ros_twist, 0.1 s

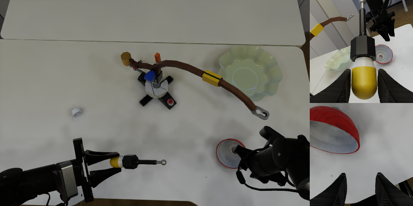R 237 -267 106, -1 9 -100, -53 -85 -7, 30. L 201 86 242, 34 -93 -16, -85 -24 -47, 28. Camera 106 -16 863, 38 3 -93, 9 -100 0

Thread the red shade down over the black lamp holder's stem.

right_twist: {linear: {x: 0.026, y: -0.004, z: -0.008}, angular: {x: -0.06, y: -0.02, z: 0.14}}
right_gripper: {position: 0.031}
left_twist: {linear: {x: 0.000, y: 0.000, z: 0.000}, angular: {x: 0.00, y: 0.00, z: 0.00}}
left_gripper: {position: 0.024}
